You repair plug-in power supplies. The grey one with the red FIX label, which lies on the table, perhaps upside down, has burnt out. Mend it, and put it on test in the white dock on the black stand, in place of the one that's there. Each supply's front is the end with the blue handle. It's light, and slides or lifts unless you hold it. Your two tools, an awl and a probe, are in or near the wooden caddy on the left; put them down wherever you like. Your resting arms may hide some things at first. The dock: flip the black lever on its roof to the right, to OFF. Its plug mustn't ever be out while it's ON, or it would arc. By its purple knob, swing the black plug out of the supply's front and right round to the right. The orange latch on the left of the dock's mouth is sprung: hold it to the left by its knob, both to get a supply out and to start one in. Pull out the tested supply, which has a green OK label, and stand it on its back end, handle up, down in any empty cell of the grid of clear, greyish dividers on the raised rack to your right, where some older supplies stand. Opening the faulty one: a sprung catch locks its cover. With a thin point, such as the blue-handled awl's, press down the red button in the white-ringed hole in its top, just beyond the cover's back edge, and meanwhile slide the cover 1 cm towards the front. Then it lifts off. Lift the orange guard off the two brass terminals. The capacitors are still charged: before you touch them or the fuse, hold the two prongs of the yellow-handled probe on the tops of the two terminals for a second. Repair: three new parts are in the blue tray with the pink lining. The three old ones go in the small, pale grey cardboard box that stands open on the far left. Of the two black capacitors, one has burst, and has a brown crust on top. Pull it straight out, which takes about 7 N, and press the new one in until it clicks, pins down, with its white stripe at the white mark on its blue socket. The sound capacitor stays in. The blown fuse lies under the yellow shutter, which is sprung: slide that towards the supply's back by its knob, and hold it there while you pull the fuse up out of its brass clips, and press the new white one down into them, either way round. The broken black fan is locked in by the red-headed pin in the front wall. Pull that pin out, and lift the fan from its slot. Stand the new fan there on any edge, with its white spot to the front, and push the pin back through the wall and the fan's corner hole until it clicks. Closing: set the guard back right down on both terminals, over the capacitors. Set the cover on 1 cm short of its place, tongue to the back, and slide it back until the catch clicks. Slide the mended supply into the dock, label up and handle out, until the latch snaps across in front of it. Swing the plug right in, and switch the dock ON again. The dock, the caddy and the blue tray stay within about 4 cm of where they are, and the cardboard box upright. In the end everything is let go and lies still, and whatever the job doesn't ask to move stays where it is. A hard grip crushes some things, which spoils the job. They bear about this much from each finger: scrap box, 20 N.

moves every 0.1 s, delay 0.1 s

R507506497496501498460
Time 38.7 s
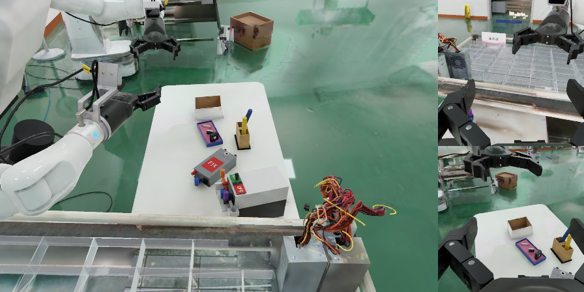C539 R449601445523510597597501477100e377598343 L454597466517510402402496483100e386591574

R515513493491502496460
R522519490487503495460 L505511500504499501460
R525522488485503494460 L510521500507498503460
R519517491489502495460 L508518501506498502460
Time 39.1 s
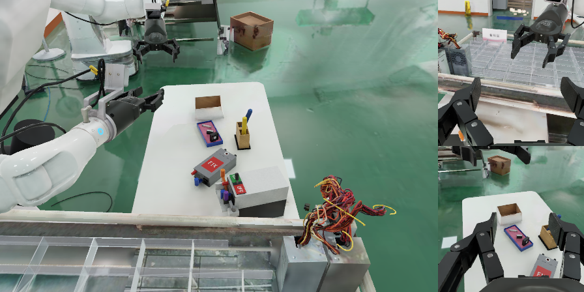C539 R456607442527522594596492474054e380595342 L455600466517513402402495482079e387591574

R517514492491502496460e506487495 L510522501507497502465
R518517491489502496468e507485495 L513530501510496504477
R521517489488502496482 L515534501511496504489
R513511493492501497500 L510521500507498501500
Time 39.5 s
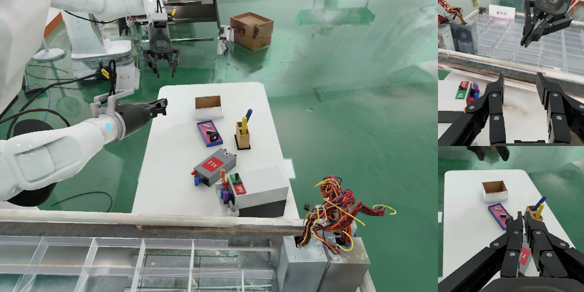C539 R464614439531534589595482474002e383590341 L460610466521526406403492477037e388589575

R512510495492501497500 L510521500507498502500
R516515493490500497500 L513528500510497504500
R520516491488500496500 L515533500511496503500
R512512495492500497500 L510522500507498501500
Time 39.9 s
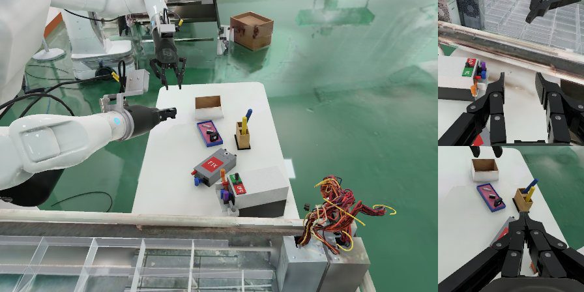C539 R471619435534544583593474476000e387587342 L465621467523539411405491471036e391587575

R512511495492500497500 L509523500507498502500
R517515493490500497500 L513529500509497504500
R519515492488500496500 L515533499511498504500
R512512495492500498500 L511521499507499502500
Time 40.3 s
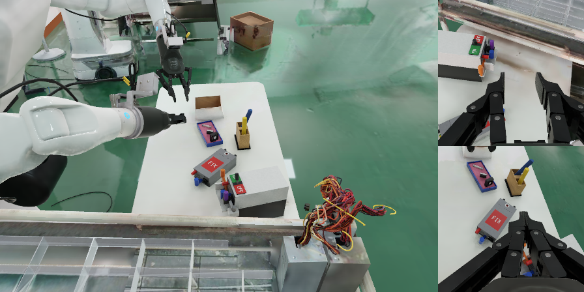C539 R477625432537554576592466479000e392585343 L470633467525550417406490466036e395585573

R513511495492500498500 L511521500507498502500
R517515492489500497500 L513530501509496504500
R519516492488499497500 L515532499511497503500
R513511495492499498500e511490504 L510522499508498502500
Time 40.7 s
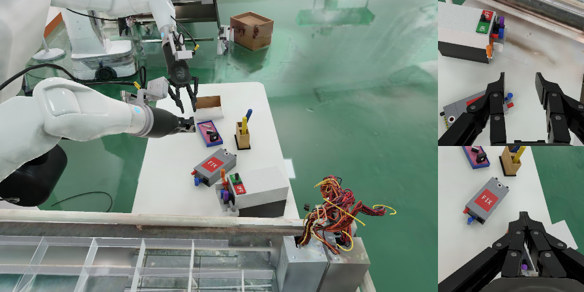C539 R483630429539562568590460484000e397582345 L475644468525562425409489461036e402584570

R513512495491499498500e512489505 L511521499507498501500
R517515491489499498500 L513530501510496503500
R520516492488498498500 L515533499511496503500
R512511495492499499500 L510519498507498501500
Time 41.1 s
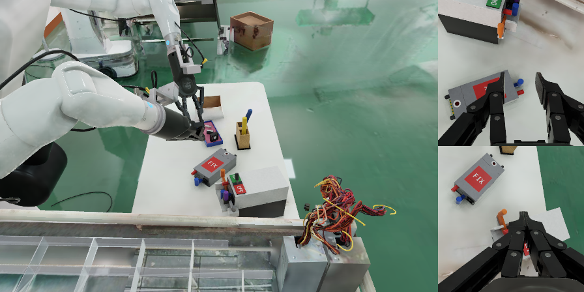C539 R489635427540569560589456491000e402578348 L480654468526570434411490455036e408584565

R512511497491499499500 L509520499507497501500
R516517494488498498500 L513528501510495501500
R518517495488497498500 L513530498511496501500
R520521494485497498500 L513527498510496500500
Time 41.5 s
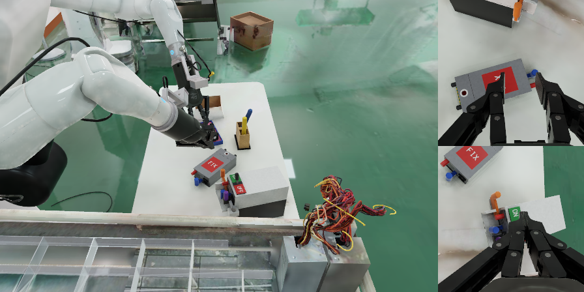C539 R496642424541577549588453501000e410575354 L485666468528580447415494447036e415584558

R522524495482496497500 L513527500510496500500
R520526500481494497500 L507516500506498500500
R518525501482494498500 L502504498
R510515504489496499500
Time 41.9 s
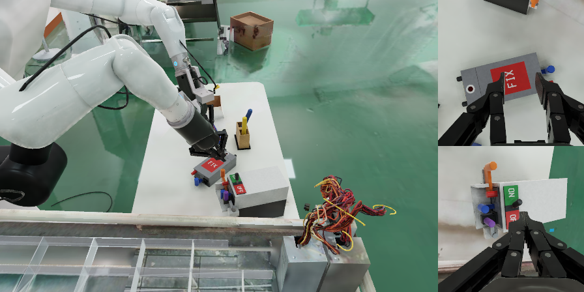C539 R505652422541586530586452518000e419573365 L489674468530585457418499443036e420585551

R508512503491496499500
R509514501490496499500e511492519
R508513504490496499500e511492520
R507509504492497499500
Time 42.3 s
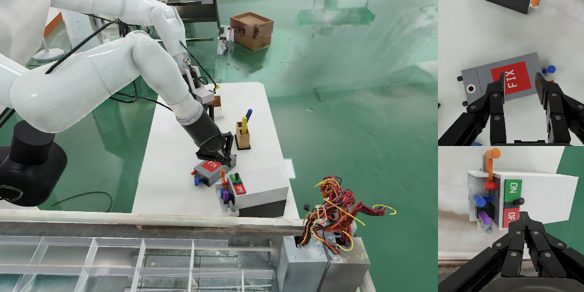C539 R508658423541589519584455530000e424571374 L489674468530585457418500443036e420585551

R505508502494497500500
R504507502495498500500
R505506501495499500500
R504506502495498500500
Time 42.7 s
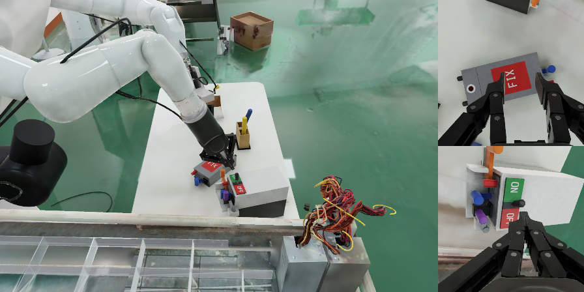C539 R510662423541590513583458537000e427570380 L489674468530585457418500443036e420585551

R504506502496498500500
R504505502496498500500
R502503501
hold
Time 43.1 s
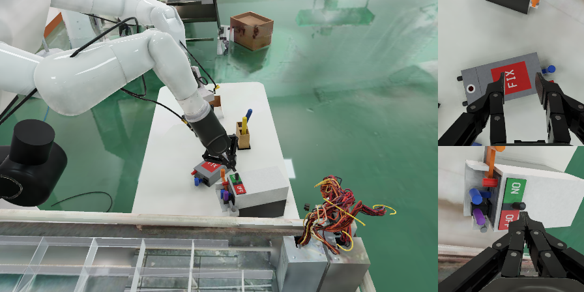C539 R511664424540591509582460541000e428569385 L489674468530585457418500443036e420585551

hold
hold
R500506511
R498512523
R500519521
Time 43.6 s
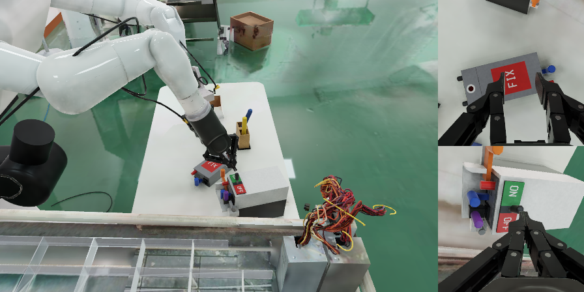C539 R511665426541591508582460541000e429570387 L489674468530585457418500443036e420585551

R505521509
R506514495
R504506490
R504501486
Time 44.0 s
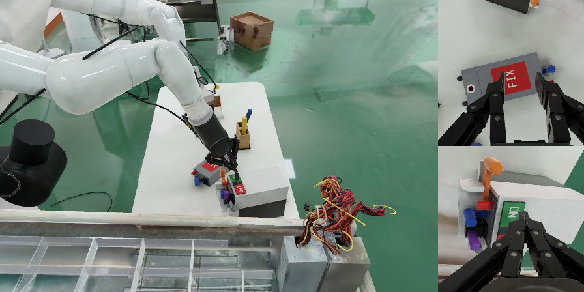C539 R513672429540591508582460542000e429573391 L489674468530585457418500443036e420585551

R504501484
R504500485
R504499485e498496489
R493499489e495498480
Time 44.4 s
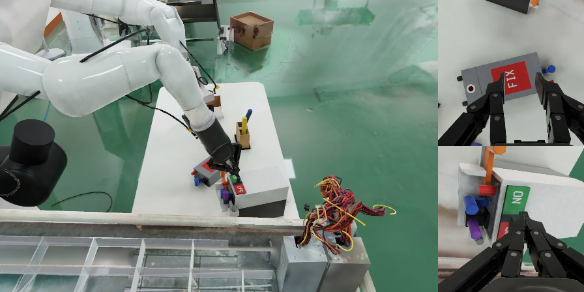C539 R514672424540591509582460542000e429573388 L489674468530585457418500443036e420585551

R483499492
R481501494
R487503491
R492504489
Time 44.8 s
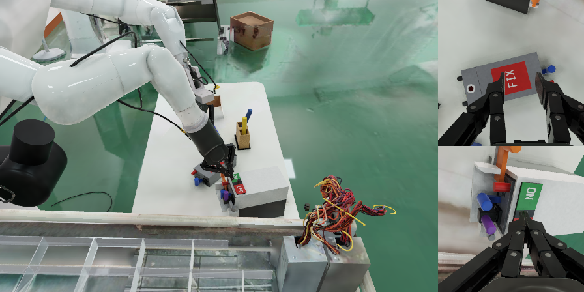C539 R509671422541591509582460541000e427573382 L489674468530585457418500443036e420585551

R494504489
R494504491
R495503492
R495503492
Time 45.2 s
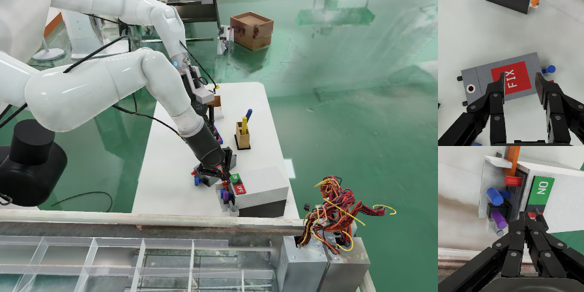C539 R507672419541591509582460541000e425574378 L489674468530585457418500443036e420585551

R495503493
R495503494
R497502496
R499502497
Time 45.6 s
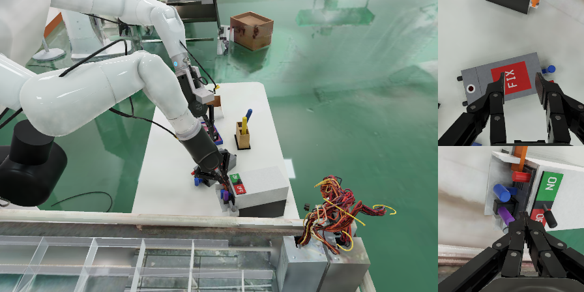C539 R506673417541591509582460541000e424575376 L489674468530585457418500443036e420585551

R499502498
R499501498
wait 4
R503508501
R506514501
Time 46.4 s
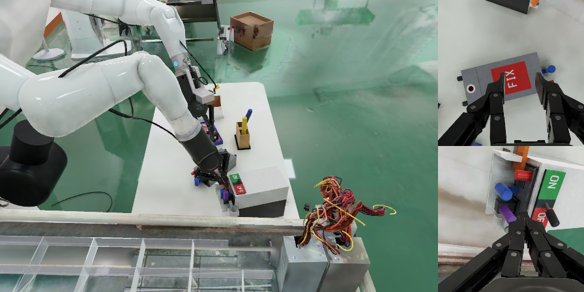C539 R506674416540591508582460541000e424575375 L489674468530585457418500443036e420585551

R502513501
R498509500
R492507493
R488506487
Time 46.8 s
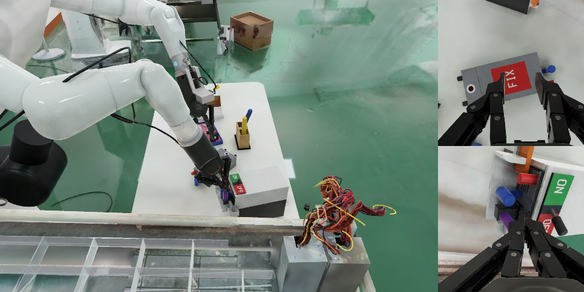C539 R506678416541591509582460541000e423577375 L489674468530585457418500443036e420585551

R489504482
R490503480
R493502480
R496501483
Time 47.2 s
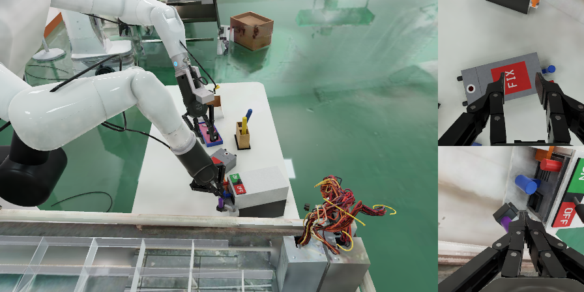C539 R502679409540591508582460542000e420578369 L489674468530585457418500443036e420585551

R498499488
R500499494
R501499495
R502499494
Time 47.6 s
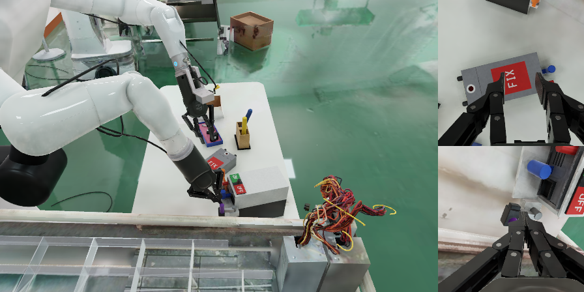C539 R501680405540591508582460542000e418578366 L489674468530585457418500443036e420585551

R503499492
R503499492
R503499493
R502499494
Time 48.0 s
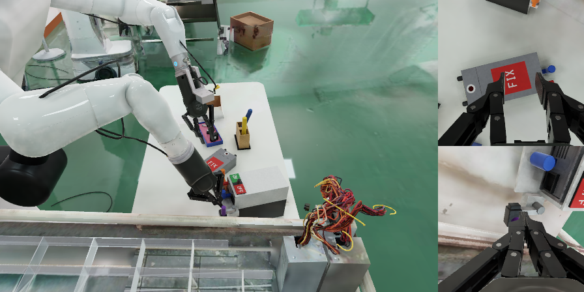C539 R501680402540591508582460542000e418578365 L489674468530585457418500443036e420585551

R502499497
R502498499
R502498500
R502499500
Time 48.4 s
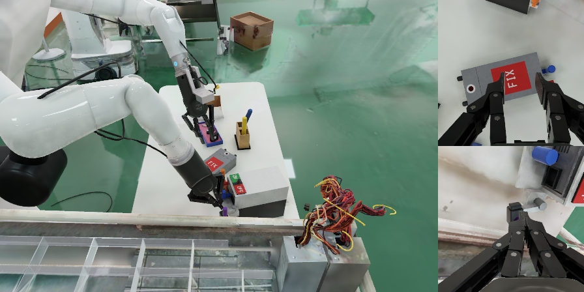C539 R502680401540591508582460542000e417578364 L489674468530585457418500443036e420585551

R502499500
R501498500
hold
hold
R500491505502503500500
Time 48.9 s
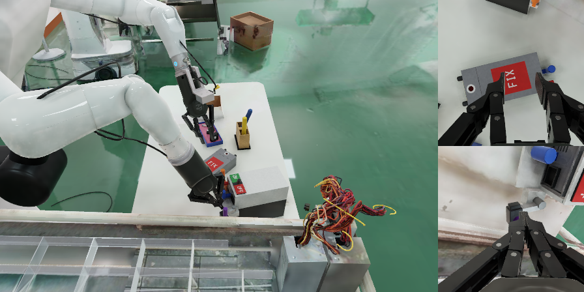C539 R502680401540591508582460541000e417578364 L489674468530585457418500443036e420585551

R499482509503507501500
R500485510505511501532
R500494511507514502532
R499500507507515503525
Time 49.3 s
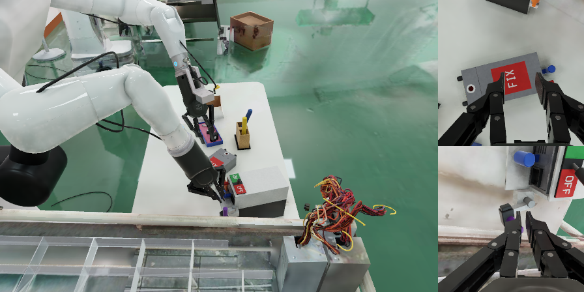C539 R502674404540591509587459527015e419576365 L489674468530585457418500443036e420585551

R500501507506516503508
R500502508506516503500
R500502509507515503500
R500502507507516503500
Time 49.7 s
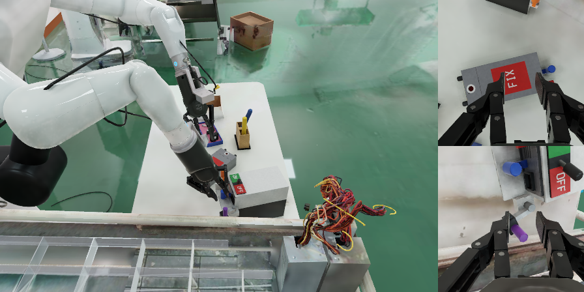C539 R502675406538592508592462500031e420576369 L489674468530585457418500443036e420585551

R499503507506516503500
R499502508506516503500
R499502507506516503500
R500502507506516503500
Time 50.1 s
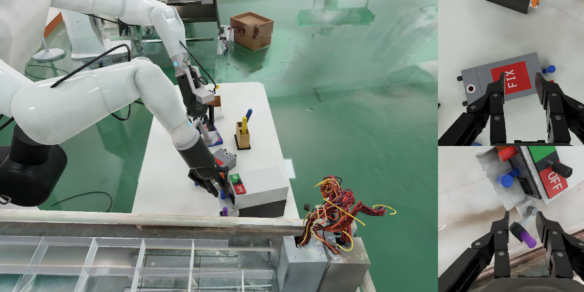C539 R502675409536593508590467473031e422577372 L489674468530585457418500443036e420585551

R500503507506516503500
R500503507506516503500 L504500489
R499503507506516503500 L508501479499500499500
R499502507505515503500 L511501470
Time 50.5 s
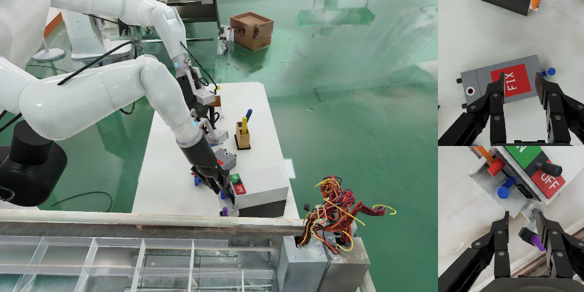C539 R503676411534594508582474448031e424577376 L491674465530585457418500443036e422585549

R499502507505513502500 L513502468498500499500
R500501506504510501500 L510500472
R499502504503510502500 L510501474
R499502505503510502500e504495507 L512501474499500499500
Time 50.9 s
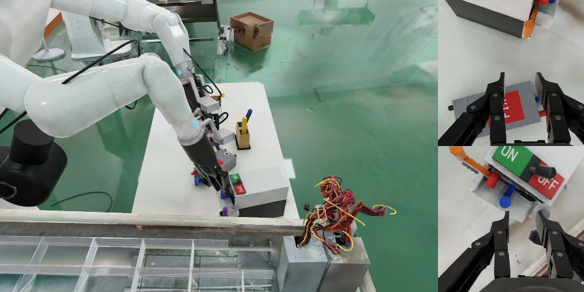C539 R503676413533594508571481432031e424577378 L495675454531584455418499443036e426587540

R500501506503509502500 L510500473
R501501503502505501500 L506501485
R500501503502506501500 L505500488
R500501504503508501500 L506501489499500499500e504495493
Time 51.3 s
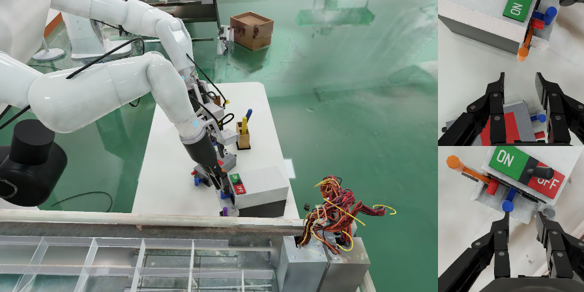C539 R503676415532594507562485423031e426576380 L498676445531583454418499443036e428587532

R499501505502507501500 L505500487e504495494
R499501503502506502500 L504501491
R499502503502504501500 L503500492
R500501504503510501500 L502500496
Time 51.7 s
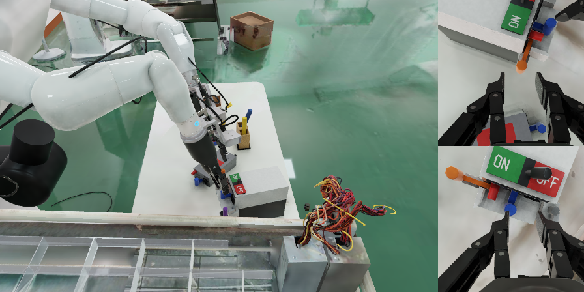C539 R503677416531595507554489417031e426576382 L500676441532583453418500443036e430586529

R500502506505515503500e504494507
R500502507505515503500e505493509
R501500507504515502500
R500501506503511502500
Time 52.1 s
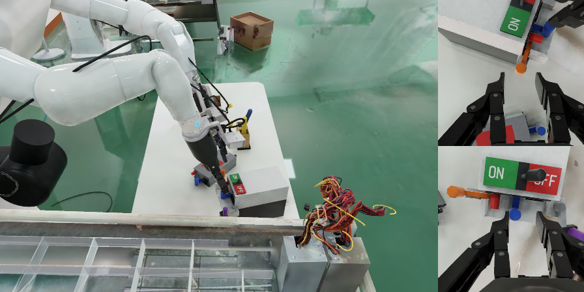C539 R503677418530595507535496406031e427575384 L500676441532583453418500443036e430586529

R500501504502508501500 Le502493503
R500500503501504501500 Le502494503
R499501502
hold
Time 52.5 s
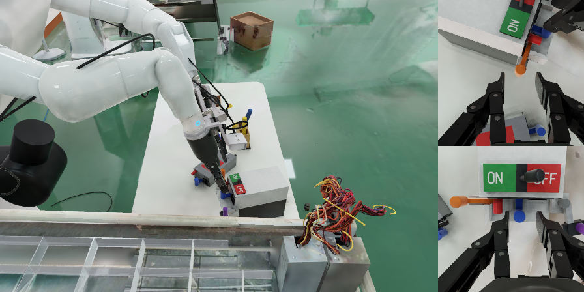C539 R504677418529596507526499403031e428574386 L500676440532582453418500443036e431584529

hold
hold
hold
hold
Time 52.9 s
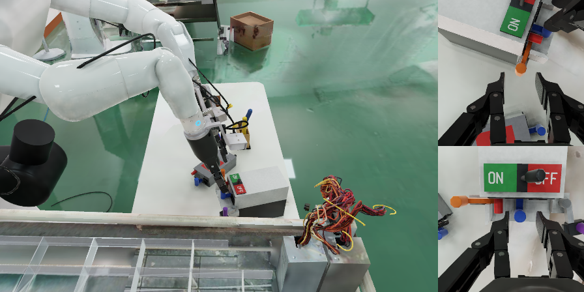C539 R503677419528596507526499403031e428574387 L500676441532582453418500443036e431584529

hold
hold
R500508501 L502505497
R500515501 L503510494499500499500
R498517500 L501511492
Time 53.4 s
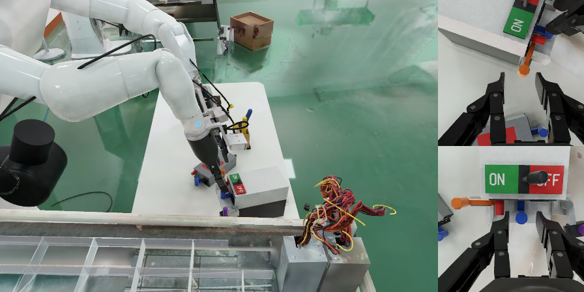C539 R504679419528596507526500403031e428575387 L502677440532582453418500443036e431585528

R499510498 L500507496
R500508498 L501504495
R500509499 L500506495
R498510499 L499507495
